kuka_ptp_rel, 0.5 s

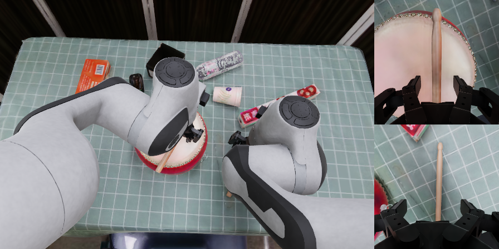R joints 15 -9 -7 -156 1 147 -14, 398 -191 132, 0 2 -100, -41 -91 -2, 85. L joints -5 3 -23 -136 2 139 -49, 441 19 156, -1 0 -100, -41 -91 0, 53. Camera 207 -16 859, 35 2 -94, 7 -100 1

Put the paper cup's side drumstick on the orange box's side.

R: PTP_REL {A1 0.00, A2 -0.05, A3 -0.02, A4 -0.05, A5 0.17, A6 -0.05, A7 -0.19}
R: GRIP(84.9)
L: GRIP(53.0)
